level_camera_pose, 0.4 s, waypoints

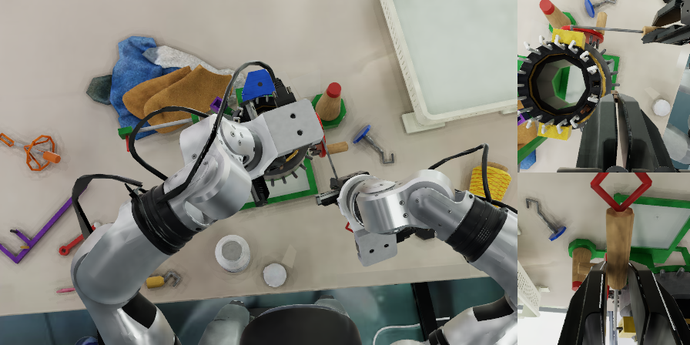R 121 740 174, -12 94 33, -94 0 -34, 14. L 25 654 198, 42 89 19, 35 4 -94, 3. Camera 927, 0 96 26, 100 0 0
R530685293488594533406500466014 L506663299542589519535504406003

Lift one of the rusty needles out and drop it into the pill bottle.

R530685293489594532406500466000 L483680282545589493509488401000
